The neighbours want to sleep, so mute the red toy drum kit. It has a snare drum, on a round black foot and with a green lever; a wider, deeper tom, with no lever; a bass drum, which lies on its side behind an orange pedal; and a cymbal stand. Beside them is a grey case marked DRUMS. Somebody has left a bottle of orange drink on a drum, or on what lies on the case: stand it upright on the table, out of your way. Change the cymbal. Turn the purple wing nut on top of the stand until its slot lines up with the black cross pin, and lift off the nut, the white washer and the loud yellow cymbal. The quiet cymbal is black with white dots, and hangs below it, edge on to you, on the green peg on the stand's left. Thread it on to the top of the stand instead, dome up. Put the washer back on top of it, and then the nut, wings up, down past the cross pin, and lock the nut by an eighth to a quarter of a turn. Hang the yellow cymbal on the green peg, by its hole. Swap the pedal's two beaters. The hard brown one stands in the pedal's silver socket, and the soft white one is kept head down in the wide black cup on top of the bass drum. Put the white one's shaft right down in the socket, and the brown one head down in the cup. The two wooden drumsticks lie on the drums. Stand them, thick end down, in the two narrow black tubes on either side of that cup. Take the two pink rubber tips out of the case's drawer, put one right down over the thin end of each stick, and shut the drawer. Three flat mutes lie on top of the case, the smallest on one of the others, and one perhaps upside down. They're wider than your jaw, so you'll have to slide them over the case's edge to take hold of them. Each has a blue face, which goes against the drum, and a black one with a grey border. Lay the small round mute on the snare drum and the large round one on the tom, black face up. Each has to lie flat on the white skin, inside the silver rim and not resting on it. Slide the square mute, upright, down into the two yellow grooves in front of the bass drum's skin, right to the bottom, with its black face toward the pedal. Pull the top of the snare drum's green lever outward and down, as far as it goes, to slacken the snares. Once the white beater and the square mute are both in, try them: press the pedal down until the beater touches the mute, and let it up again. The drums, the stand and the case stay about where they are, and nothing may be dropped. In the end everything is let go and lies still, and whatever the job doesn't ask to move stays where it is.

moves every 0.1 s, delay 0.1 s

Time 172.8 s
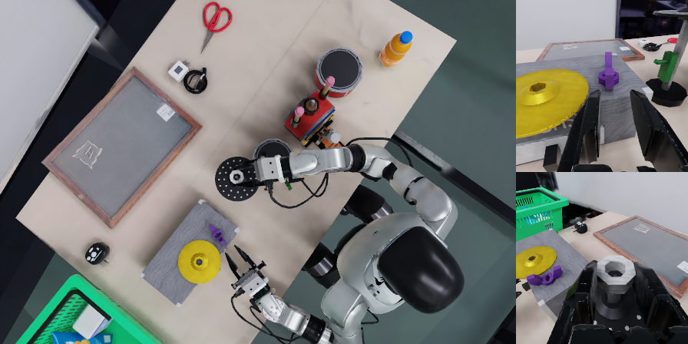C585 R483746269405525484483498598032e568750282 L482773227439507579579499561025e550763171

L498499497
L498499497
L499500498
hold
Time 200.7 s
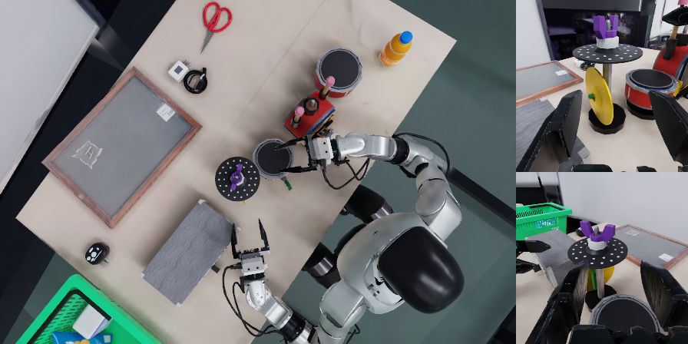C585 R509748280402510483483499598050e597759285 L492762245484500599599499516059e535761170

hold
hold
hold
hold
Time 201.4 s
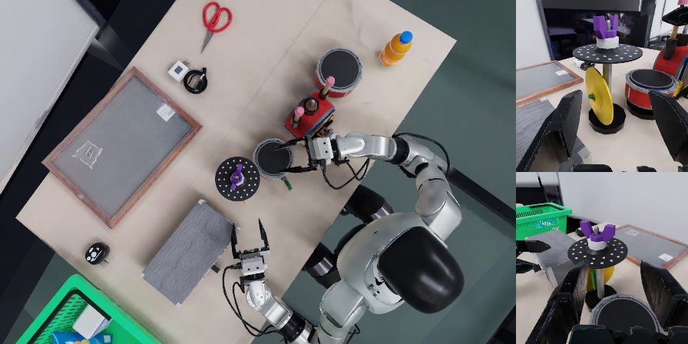C585 R509748280402510483483499598050e597759285 L492762245484500599599499516059e535761170

done
